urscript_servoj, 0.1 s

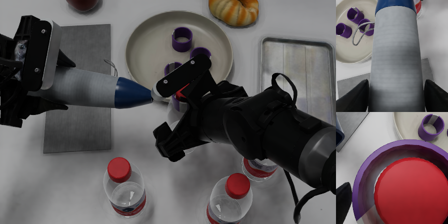R joints 43 100 -60 5 22 -10, 311 -16 111, 37 40 -84, 73 -68 0, 85. L joints -12 81 -55 -33 48 104, 306 164 177, 29 -46 -84, -94 0 -33, 54. Camera 30 -34 688, 45 7 -89, 16 -99 0
servoj([0.7530, 1.7395, -1.0547, 0.0894, 0.3785, -0.1753]) # right
rq_move(39) # right
servoj([-0.2047, 1.4155, -0.9614, -0.5786, 0.8391, 1.8092]) # left
rq_move(116) # left

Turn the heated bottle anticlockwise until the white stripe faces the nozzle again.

servoj([0.8534, 1.7426, -1.0471, -0.4692, 0.3940, 0.6705]) # right
rq_move(38) # right
rq_move(179) # left
